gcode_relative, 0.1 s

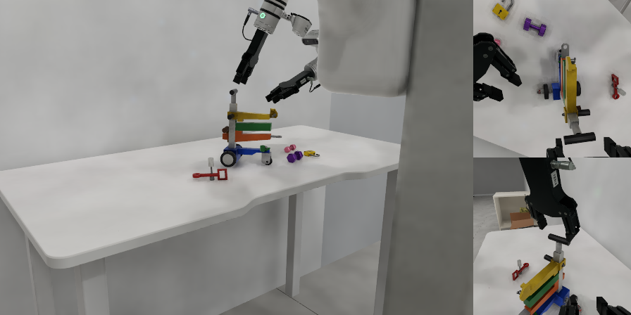R 400 -129 173, 27 83 -49, 95 -31 0, 30. L 398 -1 234, 29 30 -91, -56 83 9, 61. Camera -465 763 318, 73 -63 -26, -65 -76 0

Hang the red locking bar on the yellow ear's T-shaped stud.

T1 G91 G1 X0.0 Y0.0 Z0.0 A0.0 B0.0 C0.0 S30.9
T2 G91 G1 X-0.6 Y0.2 Z-0.1 A-0.1 B0.2 C0.0 S58.1
